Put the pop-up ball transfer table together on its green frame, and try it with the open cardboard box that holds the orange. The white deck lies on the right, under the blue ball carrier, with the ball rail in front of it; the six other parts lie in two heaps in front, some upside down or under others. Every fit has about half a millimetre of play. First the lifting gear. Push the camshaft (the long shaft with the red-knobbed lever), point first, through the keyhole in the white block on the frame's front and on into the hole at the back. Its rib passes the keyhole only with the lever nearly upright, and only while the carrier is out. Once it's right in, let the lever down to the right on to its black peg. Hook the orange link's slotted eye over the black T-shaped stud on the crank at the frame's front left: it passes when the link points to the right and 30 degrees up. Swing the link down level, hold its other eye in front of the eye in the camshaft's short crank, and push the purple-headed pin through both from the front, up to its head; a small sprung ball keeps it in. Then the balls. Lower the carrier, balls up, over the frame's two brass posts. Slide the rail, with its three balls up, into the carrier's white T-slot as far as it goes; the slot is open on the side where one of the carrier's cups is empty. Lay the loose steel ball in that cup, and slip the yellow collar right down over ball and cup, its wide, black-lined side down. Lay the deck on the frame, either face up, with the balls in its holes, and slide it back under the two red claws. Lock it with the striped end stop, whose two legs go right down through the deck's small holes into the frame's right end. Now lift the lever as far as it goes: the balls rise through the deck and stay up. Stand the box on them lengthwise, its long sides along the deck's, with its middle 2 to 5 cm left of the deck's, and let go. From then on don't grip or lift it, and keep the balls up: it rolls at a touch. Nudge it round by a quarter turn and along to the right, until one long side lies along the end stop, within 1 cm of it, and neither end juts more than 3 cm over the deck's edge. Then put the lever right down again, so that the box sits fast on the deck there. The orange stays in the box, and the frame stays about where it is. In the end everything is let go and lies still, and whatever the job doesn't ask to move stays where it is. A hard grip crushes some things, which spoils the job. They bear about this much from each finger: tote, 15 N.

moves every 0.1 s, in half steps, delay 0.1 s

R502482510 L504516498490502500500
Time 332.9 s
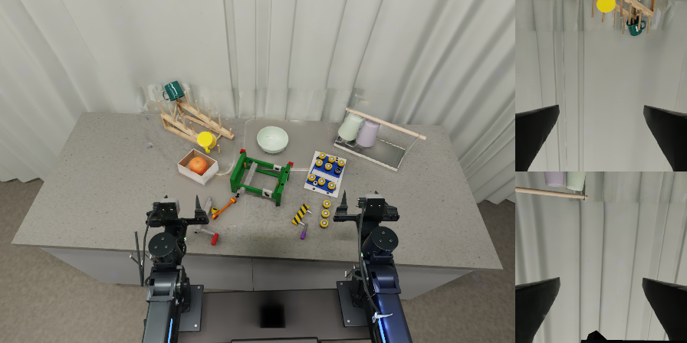C556 R574687358503507600400504503086 L446689352501509600400504501086

R503462522 L506530498482502499500
R503442528 L516564495460504498487
R503436530506500500500 L522586493444506497487
R501460518 L525606489432506501481
R502480506 L525610487430506503488
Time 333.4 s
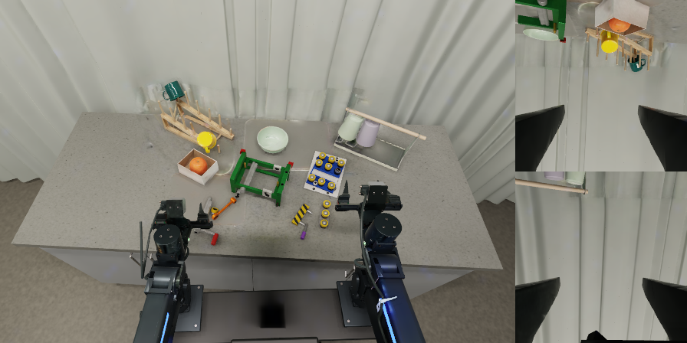C556 R575680363503509600400504503086 L449702351504537593400506503072

R500494500 L525608489432506507483
R500494500 L524606491433508511488
R500496500 L524602493435508515483
R500496500 L524600495437510519488
R500496500 L524602495439510523486
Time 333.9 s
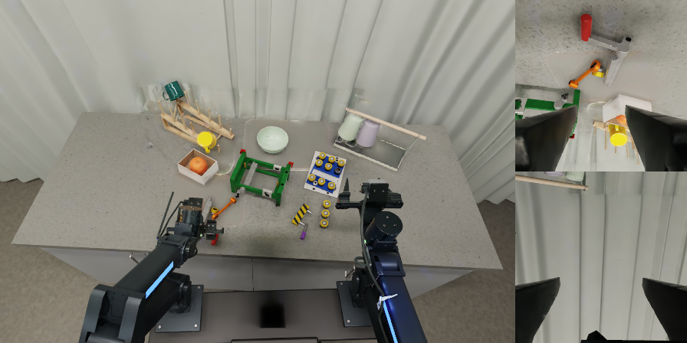C556 R575679363503508600400504503086 L455730347504584555400500507046

R500496500 L524604493441512527491
L518594495449510524493
L512586493457508522500
L504560492473504515500
L500538494486502509500
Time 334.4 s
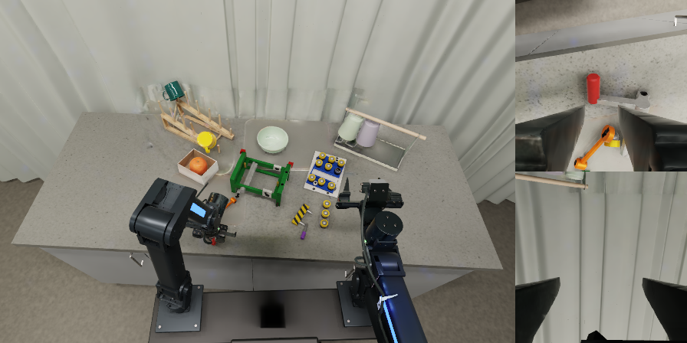C556 R575678363503508600400504503086 L459751346491598515402488518033

L496516496496500504500
L498506498
L498502496
hold
L498502498
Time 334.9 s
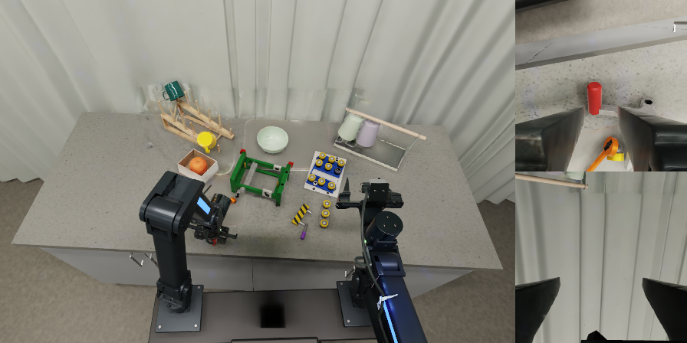C556 R575678363503508600400504503086 L459754345488599512403486519033

L498502498
L498502496
L498502496
hold
L502510500498502502500
L504518502500504502500
L508526508
L507526512504504498500
L507526512504504498500
L506516510
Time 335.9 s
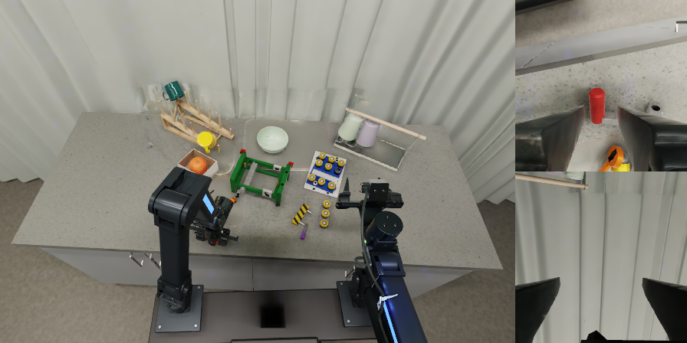C556 R575678363503508600400504503086 L460759346488599512403485521033

L504512506
L502512506
L502516506
L502516506
L500514506
